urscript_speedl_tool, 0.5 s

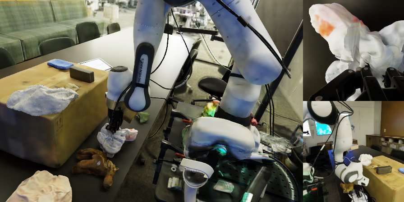R -81 632 704, 1 100 0, -36 0 -93, 19. Camera 688, 8 51 86, 99 -16 0

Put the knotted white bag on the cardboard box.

speedl(in_tool([0.000, 0.001, -0.005, 0.00, -0.01, 0.00]), a=5)
rq_move(255)
